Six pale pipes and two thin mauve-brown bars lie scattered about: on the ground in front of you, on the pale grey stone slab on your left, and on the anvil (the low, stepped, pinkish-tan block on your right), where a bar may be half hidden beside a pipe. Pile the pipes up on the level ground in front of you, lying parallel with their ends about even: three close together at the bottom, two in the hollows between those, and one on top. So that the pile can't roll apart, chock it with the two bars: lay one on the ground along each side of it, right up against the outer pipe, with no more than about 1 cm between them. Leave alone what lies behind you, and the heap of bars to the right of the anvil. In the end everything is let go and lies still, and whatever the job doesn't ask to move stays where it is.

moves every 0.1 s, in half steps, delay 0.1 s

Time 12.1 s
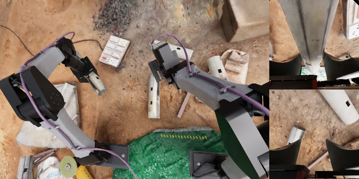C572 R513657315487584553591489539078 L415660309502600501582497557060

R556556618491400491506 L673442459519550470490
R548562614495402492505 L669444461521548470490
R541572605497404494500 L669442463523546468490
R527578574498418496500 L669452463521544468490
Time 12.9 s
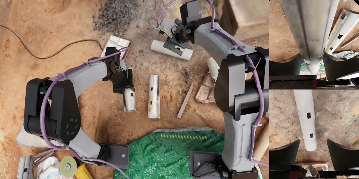C572 R530657350470585543546473585085 L466664288522597497597478509060

R492574479483486510500 L553532485504526476490
R494576476483488510500 L527518490498518482490
R494576478483490510500 L520498494501512484490
R496572476483492510500 L523478506505508484490
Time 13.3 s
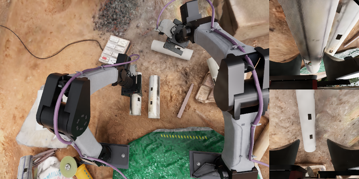C572 R529658350468585542542473587085 L472672285526596494596474498060

R496554482487494507500 L525472512507506483490
R495528488492496505500 L527470512507504483490
R494506497 L527470512507504483490
R494496501 L525472512505504484490
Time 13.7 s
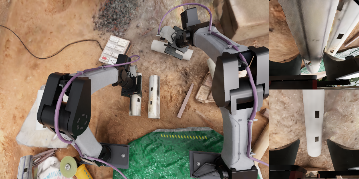C572 R529667347464587535540480589085 L473672284527596493596473496060

R498496500 L519474512507502487490
L515476515507502489490
L511478515507500493490
L507482513506500495490
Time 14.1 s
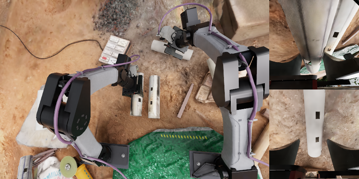C572 R529666347463586535540481590085 L475670284532595493595468495060

L503490510
L501496506
L501498506
L501498506
L501498506
L500498504
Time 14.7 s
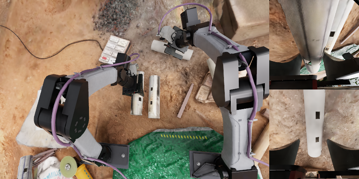C572 R529666347463586535540481590085 L475669285533594495594466494060

hold
hold
hold
R481512514 L509512483
R462528525502498500500 L517524466
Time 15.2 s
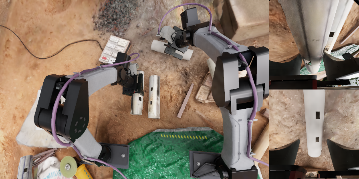C572 R529666347463586535540481590085 L476669286534594495594466494060

R459552532 L524534456498496502490
R452582520494500501500 L527540437490496505490
R461588509490500499500 L519542446488494505490
R470576507492502499500 L511542463490494505490
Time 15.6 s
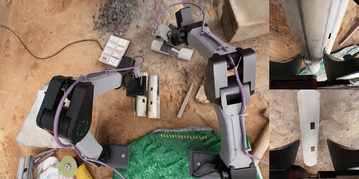C572 R523673354463585537538478590085 L482672282535594499593465491060

R482546502494504501500 L500542472490492505490
R490526499 L491548469487494507490
R492518497496502500487 L484556459483494510490
R492518495496502500487 L482566457483496510490
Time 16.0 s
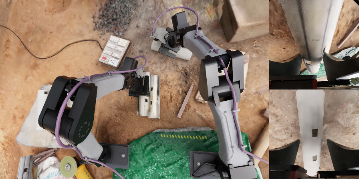C572 R522676355463585536539479590083 L483673284537593502593464491060

R491520493496502500460 L470572450483496516490
R493522493496502500466 L457574442480496522490
R498520498498500498480 L457564444480498520514
R498520498498500498480 L461558445481498518506
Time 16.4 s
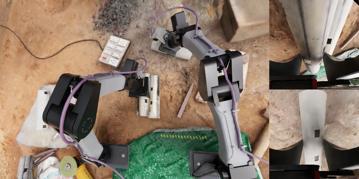C572 R521676354463586535540480590060 L482676284534594502594466492061

R498518500500500498480 L463552445481498516500
R498518500 L465548443481498516500
R497456514510502503490 L459530445481498516500
R497396530519504508490 L453512446481500516500
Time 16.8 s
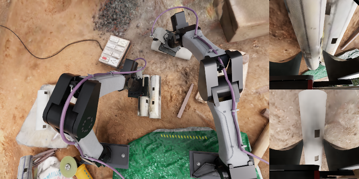C572 R521676354463586535540480590060 L482676284534594502594466493066

R492376497512522517490 L448470450483504516500
R487356463506540526490 L443434465489508517500
R481346421495560537490 L410426462498518518500
R468332410494574543490 L380436462504528520500
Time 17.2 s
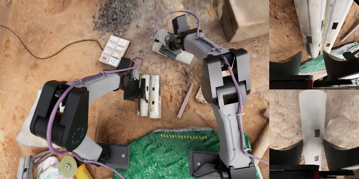C572 R522676347464586535551486585060 L477665278531595494595468494066

R457334403496580547490 L345468445502532522500
R453348398496584551490 L327498427498534524500
R456384383494580547490 L317522407492538527500
R463418373488578543490 L319528403490542527500
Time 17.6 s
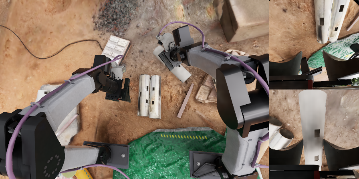C572 R518664323466584542583506556060 L453652274527596499595473483066

R472450364485574539490 L323528403490546525493
R474468362483574538490 L325526401488550523493
R477478378487570533490 L329526398486552523493
R477486396491568531490 L333526398486554521500
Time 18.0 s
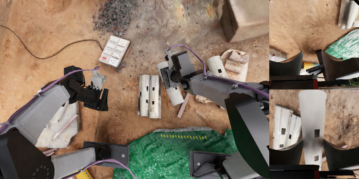C572 R516669294471587540595521522060 L426651265519598500594482470058

R482488431494558527490 L338524396483556517495
R486492451496550522490 L342522393481556516500
R487478485502534518490 L347520399483554512500
R485462511509522515490 L348518409485550509500
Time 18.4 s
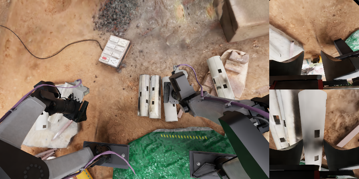C572 R516674281475589539596527499060 L403650255510599500590491456053

R484454525513512513490 L348522419487548507495
R484454523513508513490 L355536420484546503495
R484456521513504511490 L369550425486544501495
R484456519513502511490 L380560432488542501500
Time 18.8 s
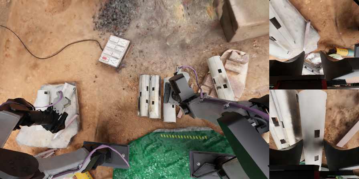C572 R516674281477589540596528492060 L376649246502600503583500444048

R484458519513502509490 L417564447488536499500
R487468515511500507490 L448568458488530495500
R493482509504500504490 L485562467485522489500
R498496500 L504556472485514487500
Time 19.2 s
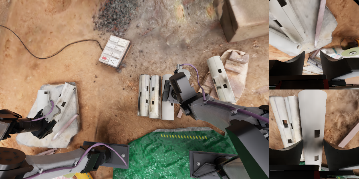C572 R514669284474585546594533493060 L359652242495600506573508432046

L514550475485508487500
L516550475485504487500
L516550475485502487500
L516550475485502487500
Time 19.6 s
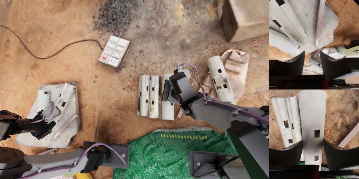C572 R514669284474585545594533493060 L358652242496600506571507430046

L516544475485500489500
L514530477489500491500
L513520483492500495500
L511514489496500496500
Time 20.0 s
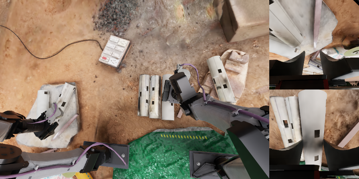C572 R514669283474586545594532493060 L359656240499600501571501429046

L511510493
L510508497
L506504499
L504502500
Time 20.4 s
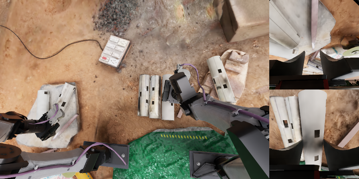C572 R514669283474586545594532493060 L360658239500600500571500429046

hold
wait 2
R503506510502498502490 L517514507500504496500
R508516519502496502490 L533530511497508492500
R504524522 L539550511497508490500
